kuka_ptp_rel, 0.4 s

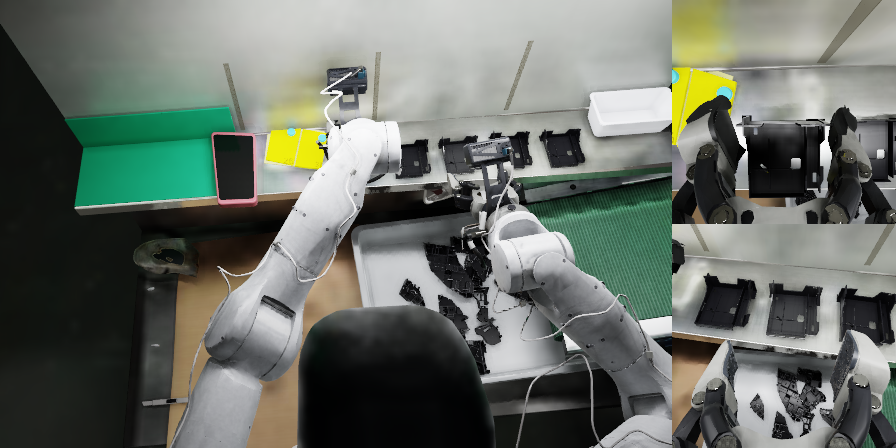R joints -32 -34 53 -118 -36 37 58, 560 -242 432, 91 11 -39, 13 -99 2, 86. L joints -4 -109 -52 -32 63 36 -71, 675 -44 417, 68 -2 -73, 0 -100 2, 78. Camera 7 25 1315, 47 -2 -88, -8 -100 -2

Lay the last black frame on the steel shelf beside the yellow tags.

R: GRIP(85.2)
L: PTP_REL {A1 0.53, A2 1.50, A3 5.86, A4 -0.79, A5 -6.74, A6 1.74, A7 2.06}
L: GRIP(37.3)
